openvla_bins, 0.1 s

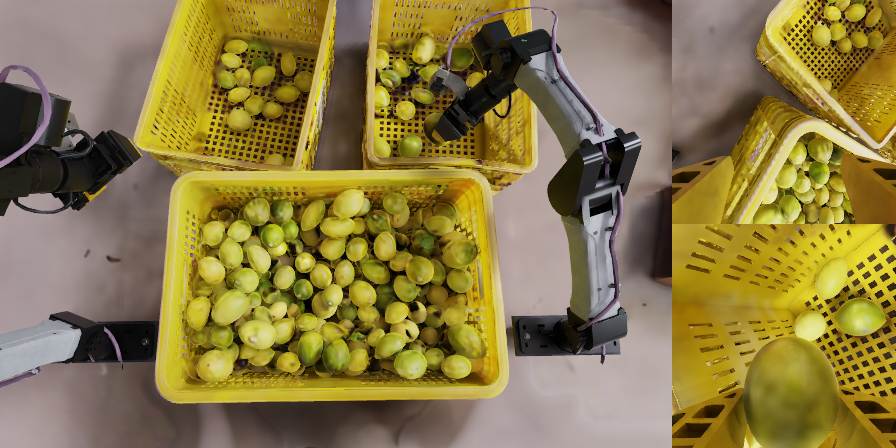R 228 -204 900, -54 40 74, 47 -59 66, 50. L -360 -86 679, 12 -13 98, 79 -59 -17, 69. Camera 1070, 1 -22 -98

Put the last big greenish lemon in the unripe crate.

128 128 128 127 128 128 119 128 128 128 128 128 128 187
